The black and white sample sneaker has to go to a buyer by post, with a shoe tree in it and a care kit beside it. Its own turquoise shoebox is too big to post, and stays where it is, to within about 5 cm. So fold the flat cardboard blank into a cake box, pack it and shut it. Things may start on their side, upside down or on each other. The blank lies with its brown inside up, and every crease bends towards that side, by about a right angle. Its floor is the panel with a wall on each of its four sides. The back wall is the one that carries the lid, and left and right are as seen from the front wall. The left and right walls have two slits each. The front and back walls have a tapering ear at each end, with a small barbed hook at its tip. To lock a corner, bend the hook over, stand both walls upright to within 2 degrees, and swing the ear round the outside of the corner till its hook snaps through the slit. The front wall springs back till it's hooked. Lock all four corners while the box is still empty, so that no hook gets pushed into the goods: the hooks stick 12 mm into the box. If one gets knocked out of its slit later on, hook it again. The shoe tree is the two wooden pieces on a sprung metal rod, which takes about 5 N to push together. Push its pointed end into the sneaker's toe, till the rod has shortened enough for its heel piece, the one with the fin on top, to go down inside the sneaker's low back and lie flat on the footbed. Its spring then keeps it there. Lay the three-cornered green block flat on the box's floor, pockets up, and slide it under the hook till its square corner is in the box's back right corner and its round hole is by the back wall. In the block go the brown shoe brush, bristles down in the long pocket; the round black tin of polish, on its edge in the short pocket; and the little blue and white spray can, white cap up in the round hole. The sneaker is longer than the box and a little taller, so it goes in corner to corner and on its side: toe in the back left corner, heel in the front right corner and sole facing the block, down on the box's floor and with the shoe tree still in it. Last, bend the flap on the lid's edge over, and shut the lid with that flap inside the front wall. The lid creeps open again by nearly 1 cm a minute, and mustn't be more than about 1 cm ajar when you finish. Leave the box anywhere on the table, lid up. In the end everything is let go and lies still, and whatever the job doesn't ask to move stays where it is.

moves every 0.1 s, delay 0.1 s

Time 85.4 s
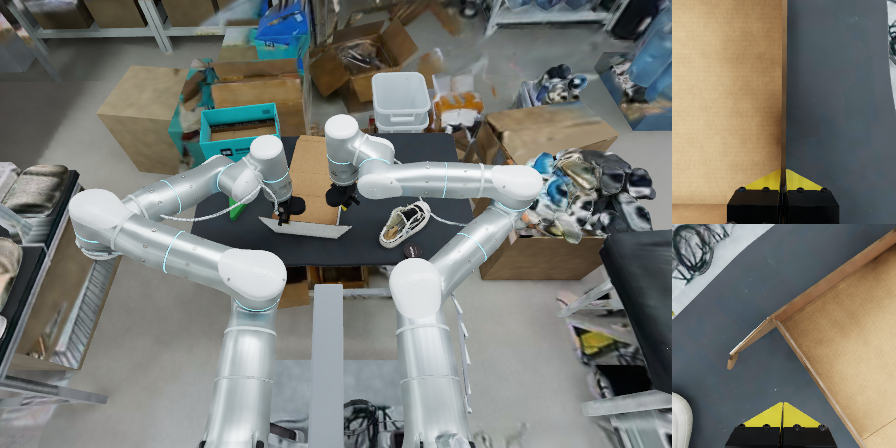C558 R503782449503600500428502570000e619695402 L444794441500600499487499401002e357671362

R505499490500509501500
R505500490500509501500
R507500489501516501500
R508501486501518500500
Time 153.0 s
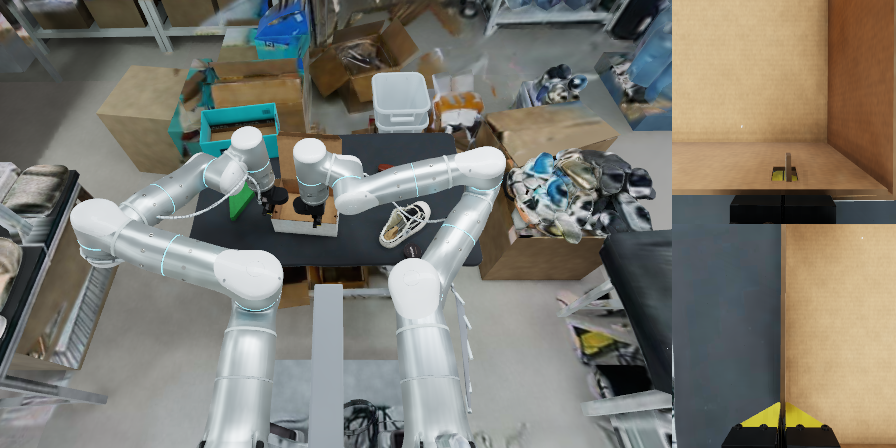C558 R476794438499600501510499599002e600695418 L426798456501600499489499401000e354679361

R502504499 L489493510
R502504499 L493496509
R502504499 L496497508
R502504499 L498498507
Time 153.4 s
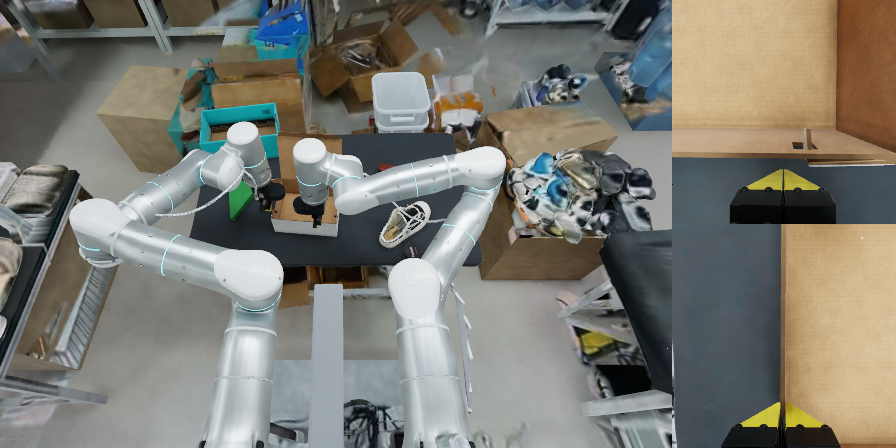C558 R476794438499600501510499599002e600695418 L424796459501600499490499401000e354678361

R502504499 L498498507
R502504499 L498498506
R502504499 L498498505
R502504499 L497498505
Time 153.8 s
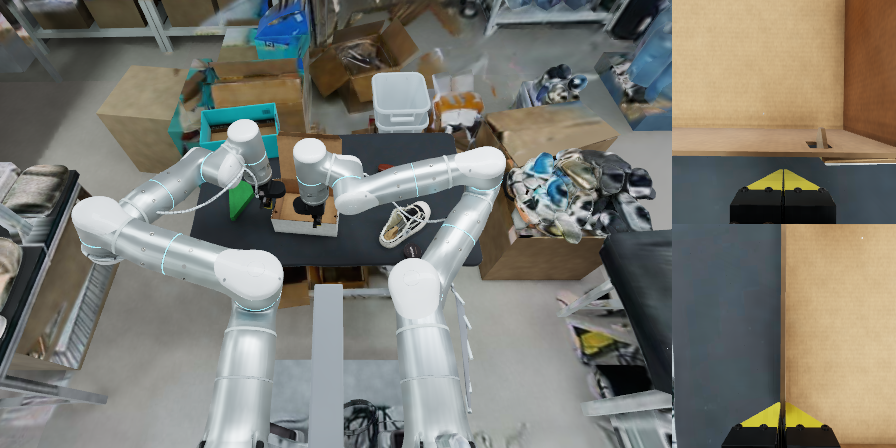C558 R476794438499600501510499599002e600695418 L424795461501600499490499401000e355679363

R502504499 L497499504
R502504499 L497499504
R502504499 L498499504
R502504499 L498498504
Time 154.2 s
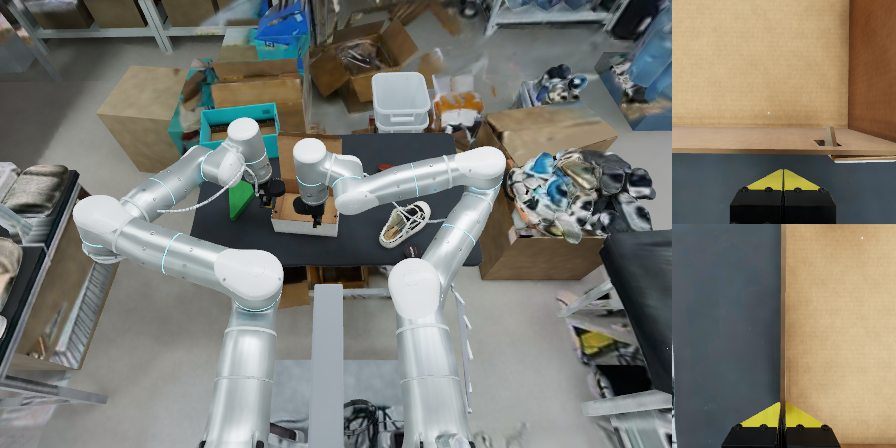C558 R476794438499600501510499599002e600695418 L424795463501600499490499401000e355679364

R502504499 L498498504
R502504499 L498499504
R502504499 L498499504
R502504499 L497499503
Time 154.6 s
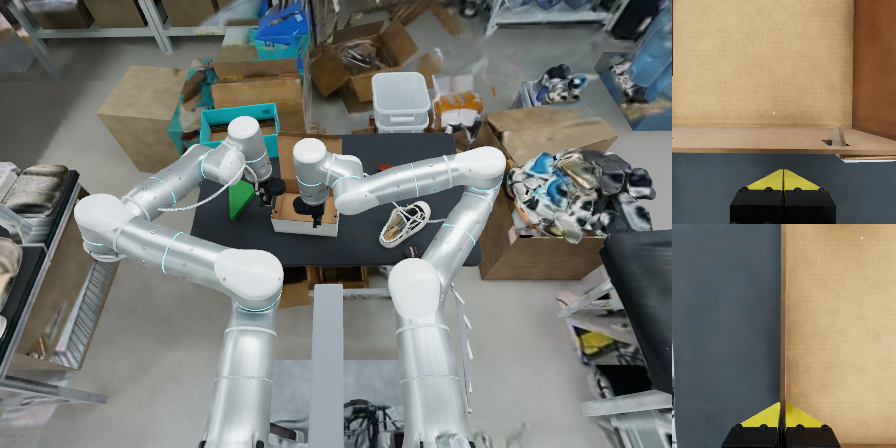C558 R476794438499600501510499599002e600695418 L424795464501600499490499401000e355679365

R502504499 L497498503
R502504499 L497498504
R502504499 L498499504
R502504499 L498499503
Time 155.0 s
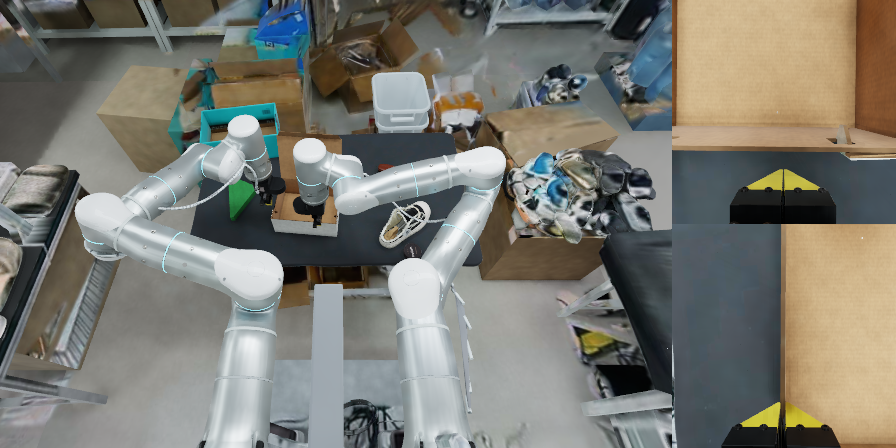C558 R476794438499600501510499599002e600695418 L424794465501600499490499401000e355678365

R502504499 L498499501
R502504499 L498499501
R502504499 L497500500
R502504499 L497500500
R502504499 L498500500
R502504499 L498500500
R502504499
R502504499
R502504499
R502504499
R502504499
R502504499
R502504499 L500495504500500498500
R502504499 L501490508500500495500
R502504499 L501487511500500493500
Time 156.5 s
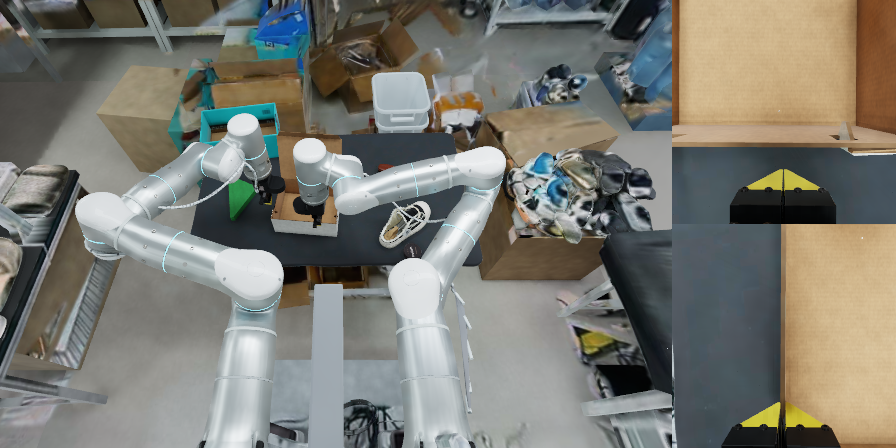C558 R476794438499600501510499599002e600695418 L424793466502600499489499401000e355679366

R502504499 L500487511500499493500
R502504499 L501487511499499493500
R502504499 L501488510499499494500
R502504499 L501489513500499494500
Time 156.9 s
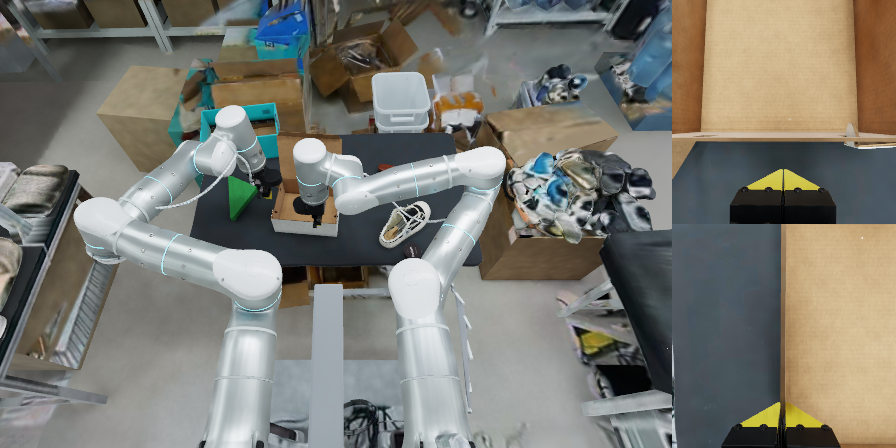C558 R476794438499600501510499599002e600695418 L424788469511599497489499401000e354682364

R502504499 L502490513500500493500
R502504499 L502490513500500493500
R502504499 L502490514500499493500
R502504499 L503490514500499493500
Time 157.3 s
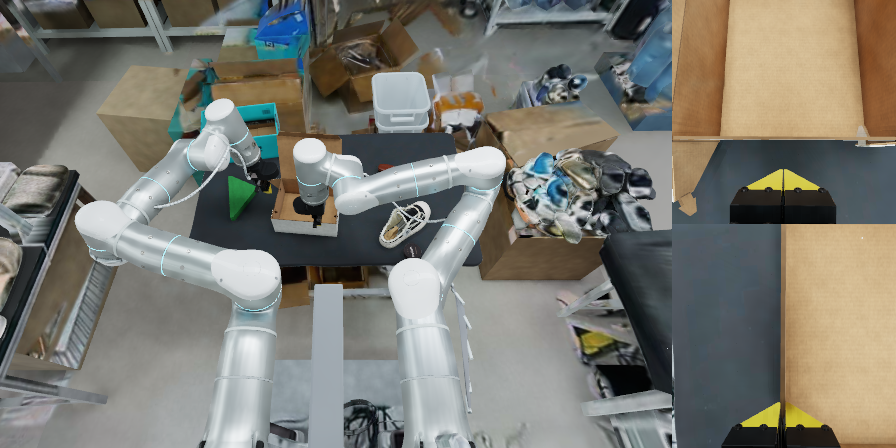C558 R476794438499600501510499599002e600695418 L425784474520598497489499401000e353685365

R502504499 L503492512499500494500
R502504499 L504494513499500491500
R502504499 L505495516499500488500
R502504499 L502496516499499488500
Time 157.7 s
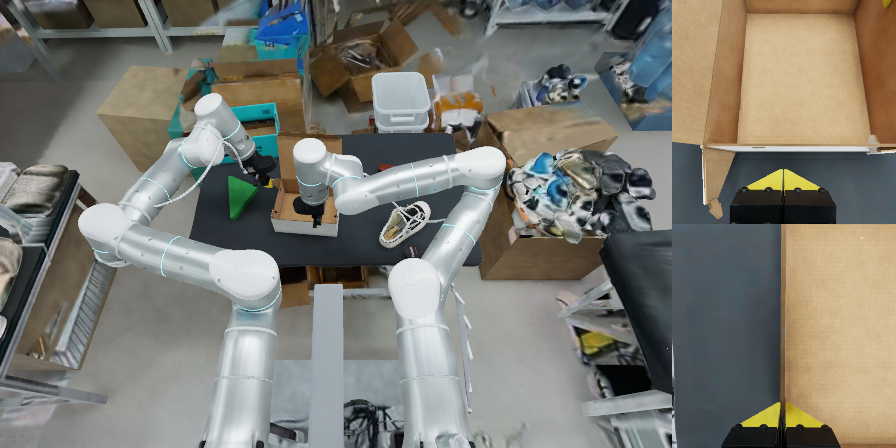C558 R476794438499600501510499599002e600695418 L426781478531595496488499401000e353690366

R502504499 L500498511499499493500
R502504499 L501499511499499493500
R502504499 L505499513499500490500
R502504499 L504500517499500488500
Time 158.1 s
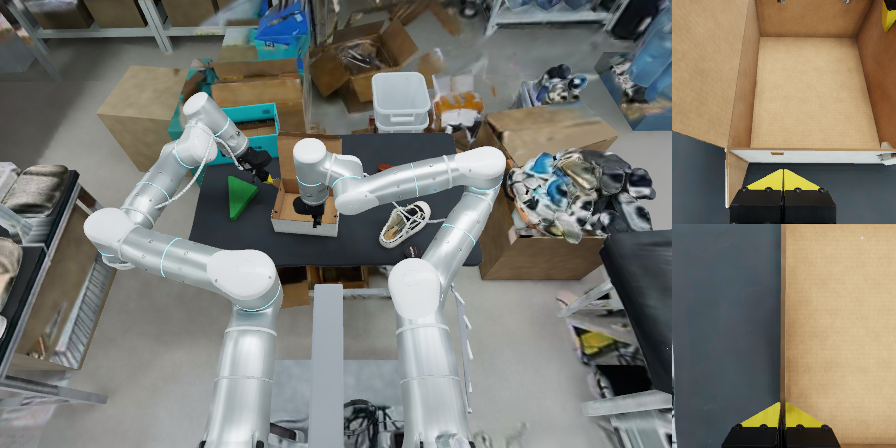C558 R476794438499600501510499599002e600695418 L426780483543590495489500401000e353697367

R502504499 L502501513499499491500
R502504499 L502501513499499492500
R502504499 L504500514499500490500
R502504499 L504501517498500488500
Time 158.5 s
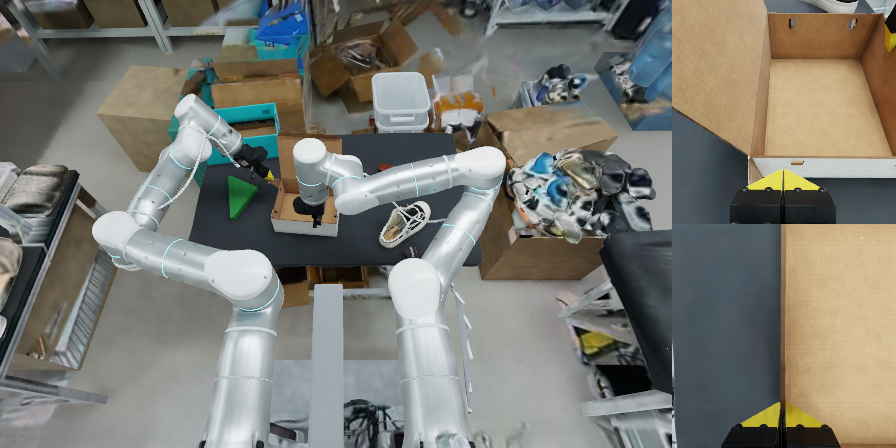C558 R476794438499600501510499599002e600695418 L427779487553584494489500401000e353703370

R502504499 L502503513499500492500
R502504499 L501503514499499492500
R502504499 L504501514499500489500
R502504499 L503503517498499487500
